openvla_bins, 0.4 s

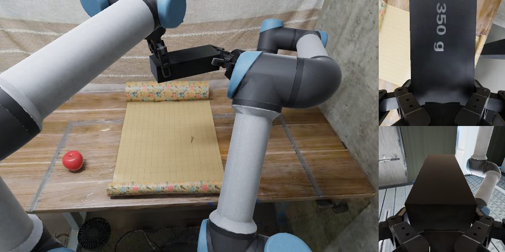R 58 -226 812, -87 -2 -49, 38 62 -69, 85. L -83 -179 775, 16 69 70, 39 61 -69, 74. Camera 817, 0 -75 -67

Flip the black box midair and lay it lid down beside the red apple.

128 128 128 128 128 128 153 128 128 128 128 128 128 152
